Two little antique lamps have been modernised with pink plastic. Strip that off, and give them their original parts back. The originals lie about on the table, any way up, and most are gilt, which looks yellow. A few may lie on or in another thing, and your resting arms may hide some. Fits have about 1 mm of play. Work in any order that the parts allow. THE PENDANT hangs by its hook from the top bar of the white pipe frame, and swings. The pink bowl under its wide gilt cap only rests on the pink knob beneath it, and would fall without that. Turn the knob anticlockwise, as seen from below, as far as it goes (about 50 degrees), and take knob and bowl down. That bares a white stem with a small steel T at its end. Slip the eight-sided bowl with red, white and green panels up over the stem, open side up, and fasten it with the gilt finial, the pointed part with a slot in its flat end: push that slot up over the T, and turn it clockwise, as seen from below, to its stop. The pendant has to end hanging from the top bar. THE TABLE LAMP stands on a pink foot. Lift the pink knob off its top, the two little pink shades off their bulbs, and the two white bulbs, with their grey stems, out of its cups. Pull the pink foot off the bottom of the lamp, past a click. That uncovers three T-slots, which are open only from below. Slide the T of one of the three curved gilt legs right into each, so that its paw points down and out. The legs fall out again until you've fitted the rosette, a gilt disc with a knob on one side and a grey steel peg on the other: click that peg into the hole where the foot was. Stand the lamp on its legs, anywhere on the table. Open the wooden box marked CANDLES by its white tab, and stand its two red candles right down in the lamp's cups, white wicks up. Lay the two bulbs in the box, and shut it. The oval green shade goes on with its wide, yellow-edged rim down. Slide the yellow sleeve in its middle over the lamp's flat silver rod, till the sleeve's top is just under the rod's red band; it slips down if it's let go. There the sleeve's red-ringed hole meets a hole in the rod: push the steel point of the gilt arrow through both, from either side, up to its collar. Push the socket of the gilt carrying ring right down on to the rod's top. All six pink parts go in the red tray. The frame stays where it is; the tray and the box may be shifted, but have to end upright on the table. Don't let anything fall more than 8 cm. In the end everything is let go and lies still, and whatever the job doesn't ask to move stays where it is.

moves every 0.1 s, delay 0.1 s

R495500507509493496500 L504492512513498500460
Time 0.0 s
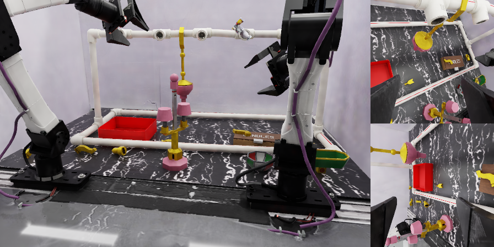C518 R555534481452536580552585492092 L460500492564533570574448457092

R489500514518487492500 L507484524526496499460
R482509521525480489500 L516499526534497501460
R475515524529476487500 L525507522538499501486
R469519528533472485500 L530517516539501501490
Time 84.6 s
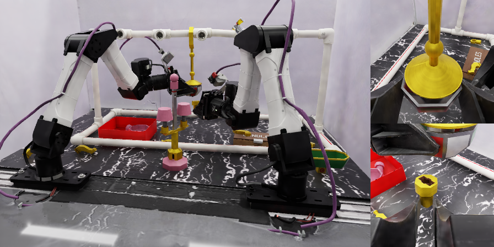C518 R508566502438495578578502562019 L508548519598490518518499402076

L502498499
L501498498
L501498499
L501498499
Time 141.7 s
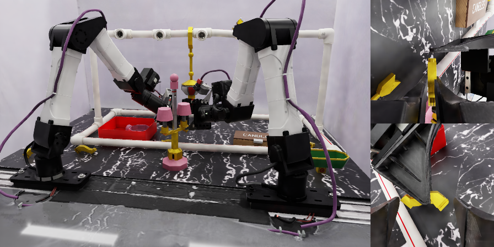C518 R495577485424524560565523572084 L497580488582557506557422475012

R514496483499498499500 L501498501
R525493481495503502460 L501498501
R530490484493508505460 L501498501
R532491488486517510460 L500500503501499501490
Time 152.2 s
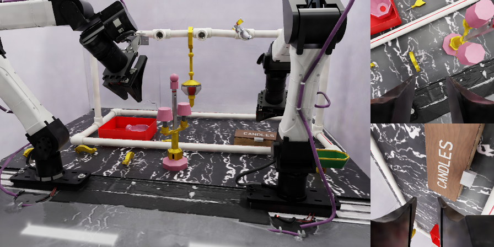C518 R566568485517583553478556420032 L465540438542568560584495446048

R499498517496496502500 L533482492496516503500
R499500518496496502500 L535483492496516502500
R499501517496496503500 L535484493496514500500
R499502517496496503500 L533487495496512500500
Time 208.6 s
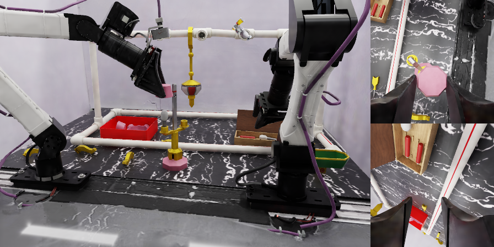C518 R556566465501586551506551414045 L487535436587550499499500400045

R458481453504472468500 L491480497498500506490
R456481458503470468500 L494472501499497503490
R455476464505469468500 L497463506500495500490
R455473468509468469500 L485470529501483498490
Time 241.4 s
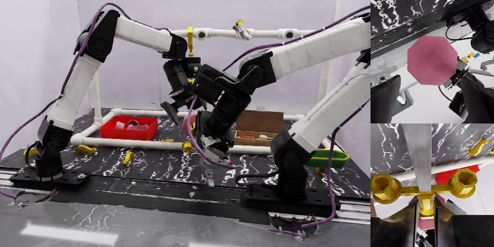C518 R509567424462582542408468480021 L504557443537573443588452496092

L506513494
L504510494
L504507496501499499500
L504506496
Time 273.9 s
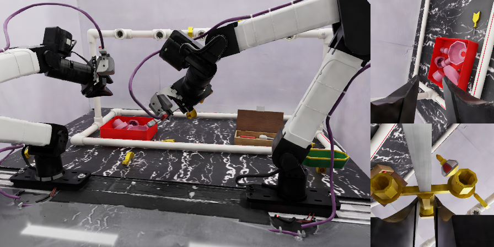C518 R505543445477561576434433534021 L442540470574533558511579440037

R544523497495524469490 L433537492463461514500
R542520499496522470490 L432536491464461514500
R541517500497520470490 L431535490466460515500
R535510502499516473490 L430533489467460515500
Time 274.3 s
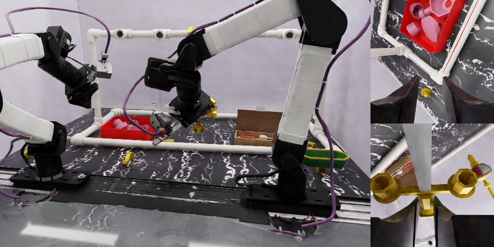C518 R511555443509572568431455556021 L422553470541567562528555421037

R531505504500513475490 L430531488468459516500
R526497503501508479490 L430530487470458515500
R523492502502504483490 L430528486471458515500
R522488502502502485490 L432527485473459515500
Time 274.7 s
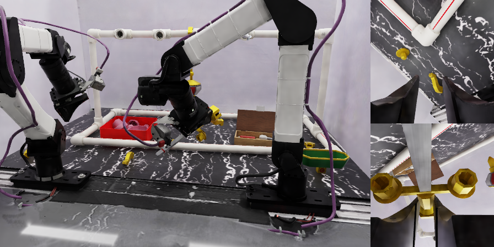C518 R514561444524573564433465566021 L402565467509589545550535421037

R521488502503501485490 L434525486474460515500
R521488502502501485490 L442521488477465513500
R520488502502501485490 L447518491480469512500
R519488502502500485490 L458513495485476510500
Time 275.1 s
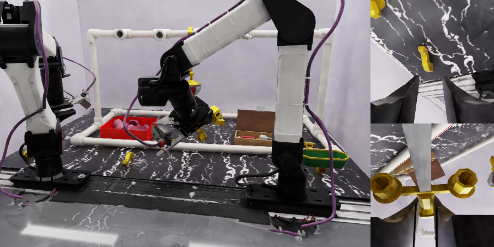C518 R515560444526573564434465566021 L385577462487598513572519433037

R517489502502500487490 L466511496488481507500
R514492500502500489490 L478504497493487505500
R511494499501500492490 L486498498497491504500
R508497499500500494490 L491494499499494503500
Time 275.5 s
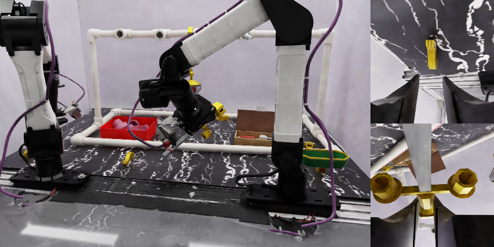C518 R517558444531569565432468566021 L377582460481598499580515442037

R504498498499500497490 L493493500499495502500
R502500499 L494493500499495501500
L494494500499495501500
L495496498499496501500
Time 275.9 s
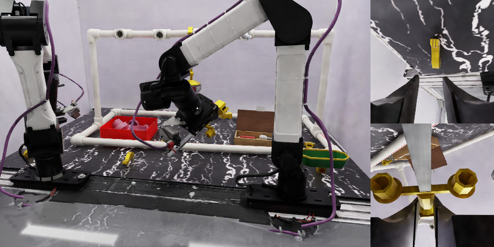C518 R519557444535567565430472566021 L376581461479598499581516443037

L498499495498497500500
L500500494
L501501495
L501500497
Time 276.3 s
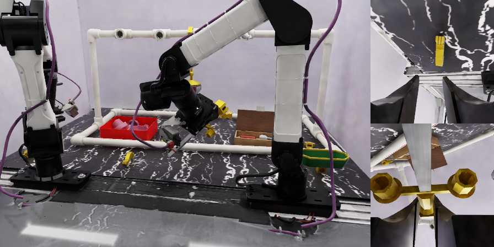C518 R519557444535567565430472566021 L375580461478598498583517446037

hold
hold
hold
hold
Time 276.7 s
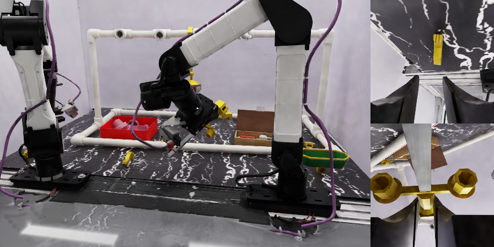C518 R519557444535567565430472566021 L375580460479598497583516446037

L499507499497499499500
L499513497493498498500
L499513497493498498500
L498513497493497498500
L498510499495497498500
L497510499495497498500
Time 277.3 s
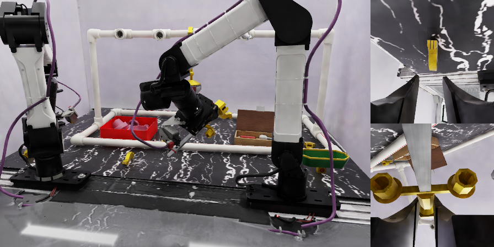C518 R519557444534567565430472566021 L375585459482598488584509447037

L498509499495497498500
L499508498496498499500
L499507499496498499500
L499508498495498499500
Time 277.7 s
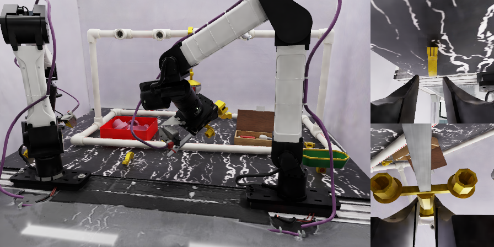C518 R519557444534567565430471566021 L375587458484597482586505449037

L498509498495497498500
L499506498496498499500
L499503498
hold
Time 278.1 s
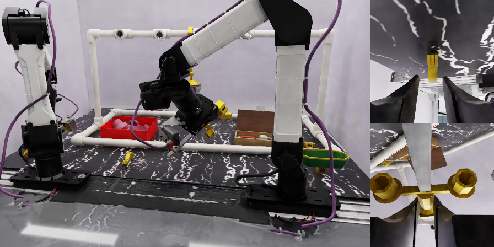C518 R519558444534568565430472566021 L374590458486596478587501450037

hold
hold
L500500499500500500463
L500500499500500500463
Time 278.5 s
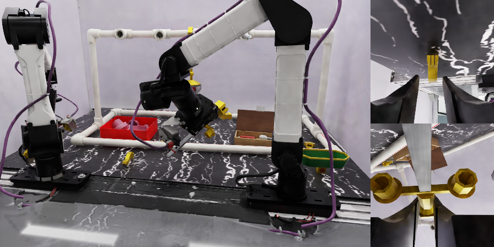C518 R519558444534568565431472566021 L374590458486596477587501451031

L500500500500500500475
L500500500500500500490
L500500500500500500490
L500500500500500500490
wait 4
L504489493497499498490
L508479487494499496490
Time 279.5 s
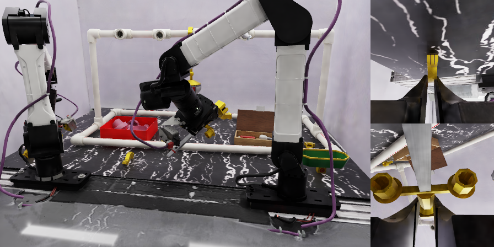C518 R519558444534568565431472566021 L374590458486596477587501451011

L517470491498496493490
L526464497502494490490
L547464502508494485490
L567467504510495480490
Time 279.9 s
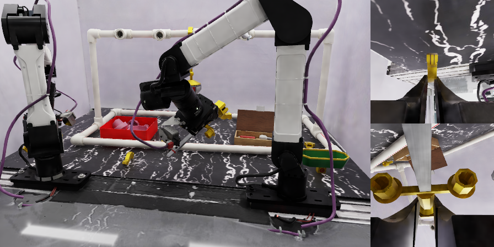C518 R519558444534568565431472566021 L376583457490597476589498454012

L585472504511497476490
L593474503510497474490
L594475504510496474490
L594475505510496474490
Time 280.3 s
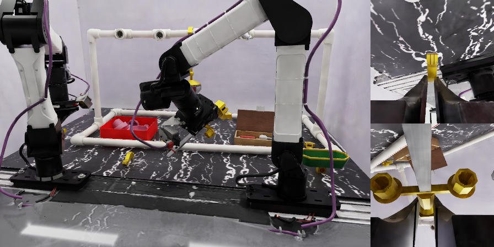C518 R519558444534568565431472566021 L397575460506599488587489453012

L595473508511496474490
L595471512513496474490
L596467515515497472490
L597464519517497470490
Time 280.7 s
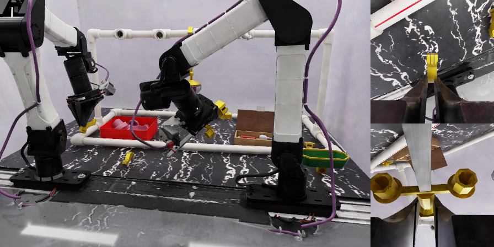C518 R519558444534568565431472566021 L422569462525597498584477450012

L599459519518498467490
L600456519518500465490
L600454516516502464490
L601453515515503463490
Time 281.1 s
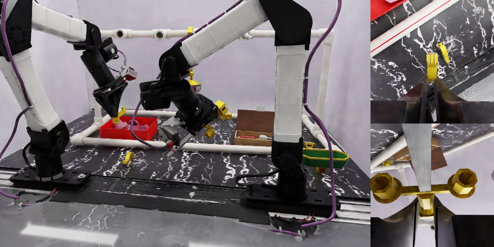C518 R519558444534568565431472566021 L448561464546588511577467445012

L600452513514504463490
L600451512514505464490
L598449511515505464490
L597448512515505465490
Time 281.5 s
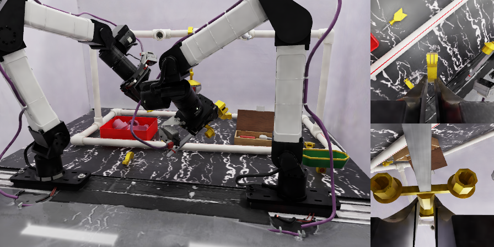C518 R519558444534568565431472566021 L473552467568571518564455438012

L595440512516505463490
L594432511517504462490
L592429506516506460490
L591427500516508459490
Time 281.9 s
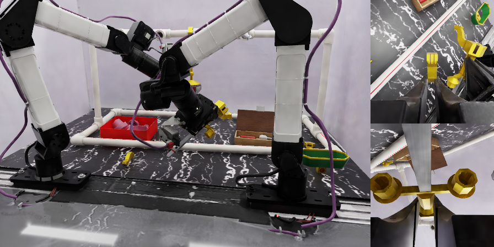C518 R519558444534568565431472566021 L495546467582554519551447432012

L582445491512512463490
L573463483509514467490
L557479480506514474490
L545488477505513479490
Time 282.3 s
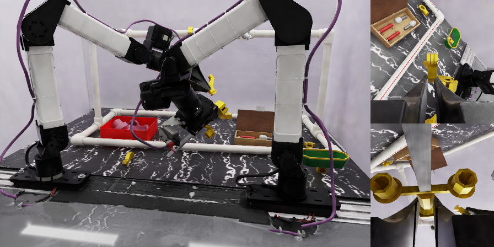C518 R519558444534568565431472566021 L521540466594529515530440426012

L523486478505510483490
L507484478506508485490
L494489478505506488490
L489493477505505491490
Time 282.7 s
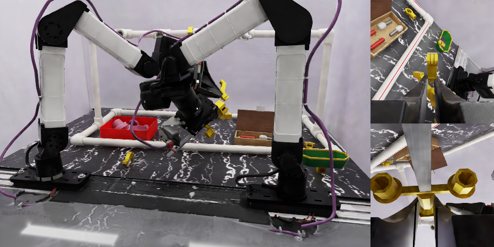C518 R519558444534568565431472566021 L528543463597522509522438425012

L492486479505505491490
L497474483506505489490
L502467487507505488490
L503469488507505488490
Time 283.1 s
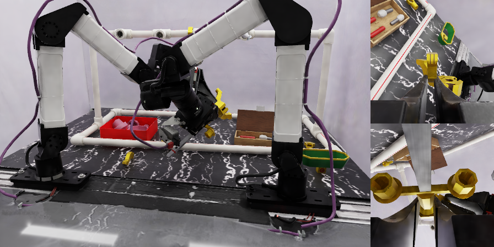C518 R519558444534568565431472566021 L524549460597524509523437426012

L502473488506505490490
L502473488506505490490
L502476489505504491490
L502481492505503492490
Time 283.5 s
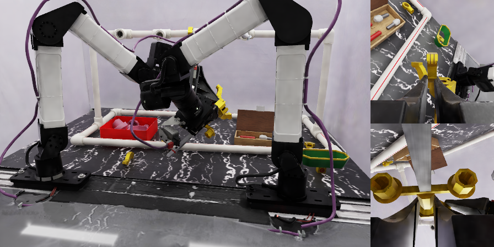C518 R519558444534568565431472566021 L525545459598520507518438424012

L501489497503502495490
L501497500
L500502502
L500503502
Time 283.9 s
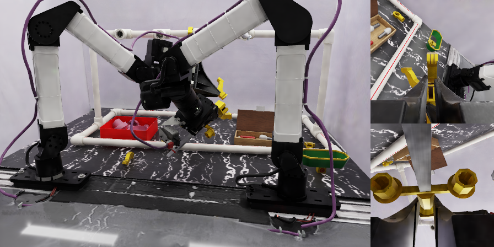C518 R519558444534568565431472566021 L525540457599513505512440421012

L500504503
L500504503
L500505502
L500505502
L500504502
L500504502
L500504501
L500504500
L500504500
L500504501
L500504501
L500503501
L500503501
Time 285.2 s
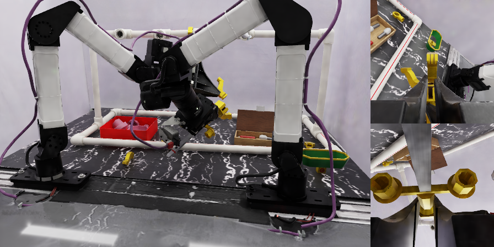C518 R519558444534568565431472566021 L525540457599513505512440421012

L500503501
L501502501
hold
hold
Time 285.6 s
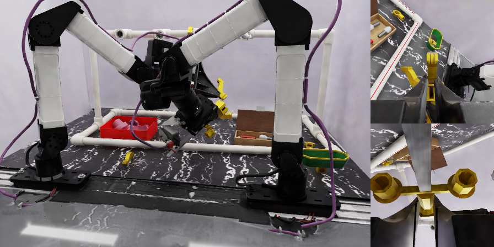C518 R519558444534568565431472566021 L525541457599514505512439422012

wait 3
L498500500500500501490
L496501499
L495502498
L495501498
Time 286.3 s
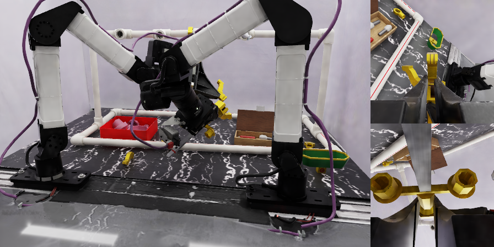C518 R519558444534568565431472566021 L525542457599515505513439422012

L494501497
L494499497
L494497497501500500490
L494495497
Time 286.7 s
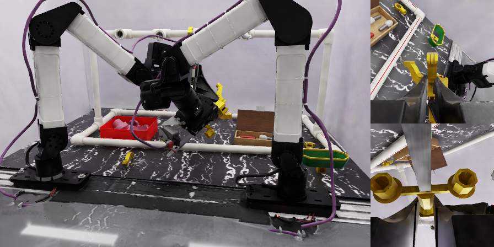C518 R519558444534568565431472566021 L524545456598517504514438423012

L494493497
L493494496
L493494495
L494493495
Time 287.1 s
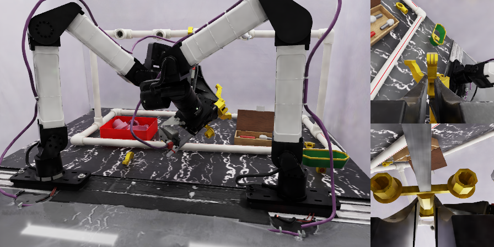C518 R519558444534568565430471566021 L524545456598518505515438423012

L494493495
L495493496
L495493496
L495493495
L495494495
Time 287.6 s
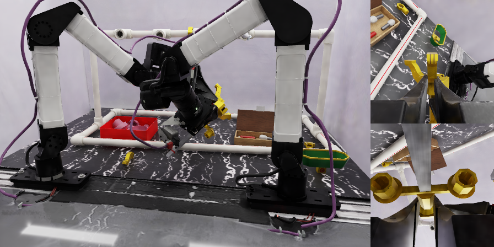C518 R519558444534568565430471566021 L523545456598517506516438423012

L497496496
L499499497
hold
hold
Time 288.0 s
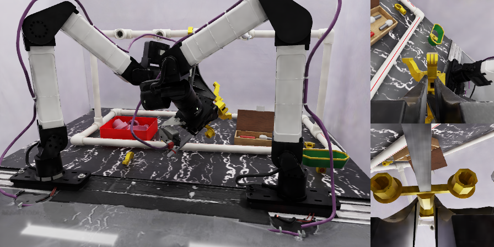C518 R519558444534568565430472566021 L522543455599516505514439422012

hold
L501499501
L501499501
L501499502
L501499502
L501499501
hold
hold
L501499501
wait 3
L501499501
L501499502
L500500501
L500500500
L498501498
L497502497
L494504496
L492506495
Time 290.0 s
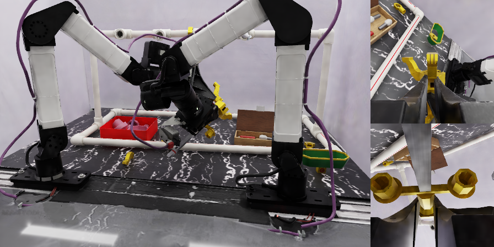C518 R519558444534568565430472566021 L522543455599516504514439422012

L492506495
L491506494
L490506493
L490506493
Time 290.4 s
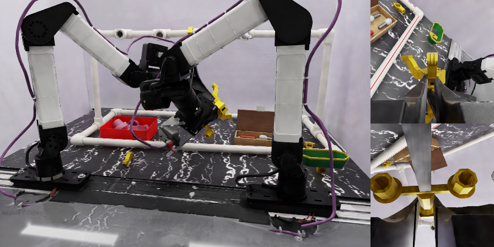C518 R519558444534568565431471566021 L521544454599515504513439422012

L492505495
L495503496
L496503497
L496503497
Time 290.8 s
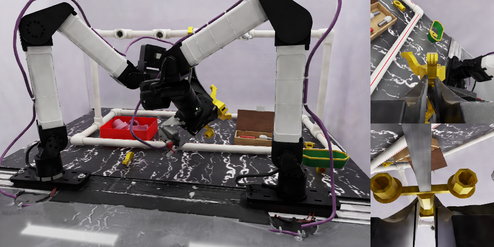C518 R519558444534568565431471566021 L520545453599516504513439422012

L496503497
L496502498
L497501498
L498502498
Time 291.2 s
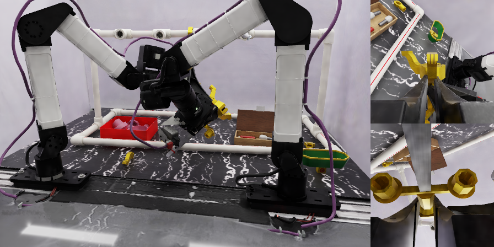C518 R519558444534568565431471566021 L519545453599516505514440422012

L499502498
L499502499
L499502499
L499502499
L499502499
L499502498
L499502499
L499502499
L499502499
L499502499
L499502498
L499501498
L499502498498501501514
L499502498498501501514
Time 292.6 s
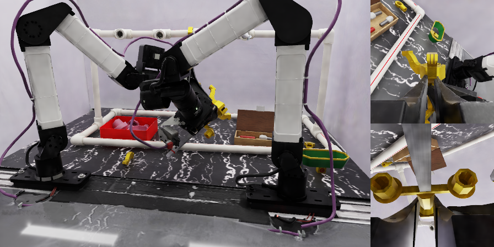C518 R519558444534568565430472566020 L519545453599516506514440422012

L498503497498502502513
L498501497
R497501501 L490498499499501500500
R496501501 L482496499
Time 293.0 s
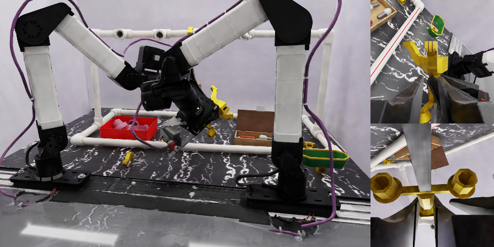C518 R520557444536568564430473567020 L517548451598519503514438423024

R496501501 L477494501499499501500
R496501501 L476493504499498502500
R496501501 L485485505
R497501501 L493480505
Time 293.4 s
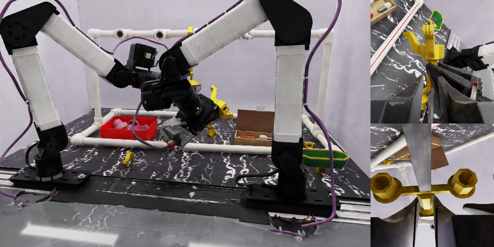C518 R520557444536568564430473567020 L511546450598520503515437423024

R497501501 L498479510499496503500
L501475516498492504500
L493478525497483507514
L483486533496475512514
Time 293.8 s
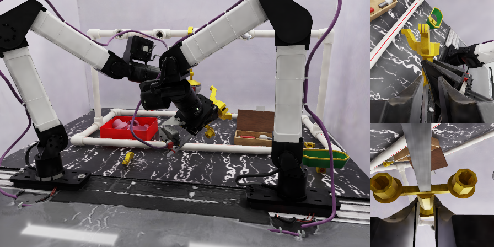C518 R519558444534568565431471566021 L508542450597524504519436426026

L463502538494465518510
L448513542492458524500
L434523532492455528500
L426528520492455531500
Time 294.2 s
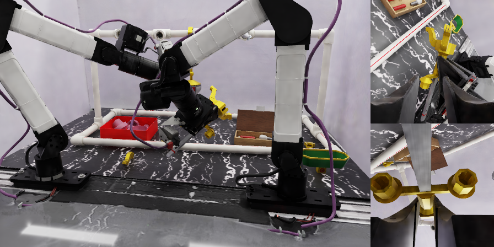C518 R519558444534568565431471566021 L497542456588540526547437438038

L422533502494459533500
L420536489495463535500
R502500499 L420528490499464532500
R503501497499501500490 L418519499503462530500
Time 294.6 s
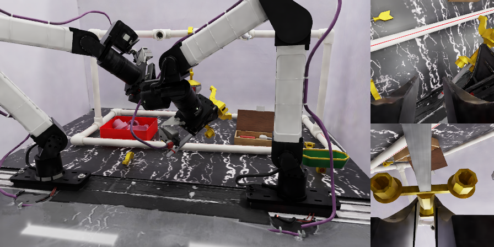C518 R519558444534568565431472566021 L479549454565561546576449460038

R506503494497507502490 L431512499512467524500
R508506490495512505490 L445507494519475520500
R507506490492521509490 L472510482523487509500
R505507490490529513490 L489518477525494500500
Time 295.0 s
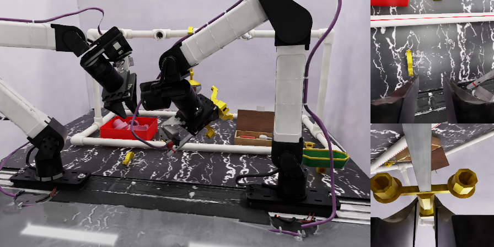C518 R520558444535568565432471567021 L460555447537572559593471477038

R500507491488535515490 L496541475522498496500
R499509489488537516490 L500553475518500493500
R499510485487538515490 L498553490512495493500
R499510483486539515490 L498548501507490492500
